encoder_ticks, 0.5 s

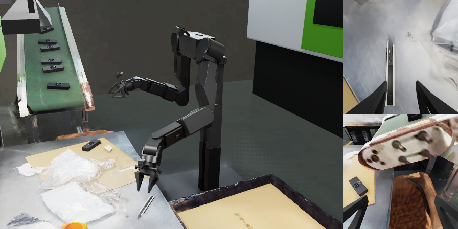R joints 0 5 -1 -114 -6 -1 44, 560 -221 225, 93 2 -36, 1 -100 -2, 99. L joints 26 -33 -3 48 38 32 -37, 587 613 56, 39 51 -76, 79 -62 -1, 43. Torso joints 66. Base. Camera 901 1880 860, -31 -89 -34, -95 33 0
2052,2104,2039,755,1976,2034,2552,99,2345,1674,2010,2597,2479,2413,1628,43,66,0,0,2048

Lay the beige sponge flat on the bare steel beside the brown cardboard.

2052,2104,2039,755,1976,2034,2552,99,2252,1708,1941,2853,2424,2475,1546,59,66,0,0,2048
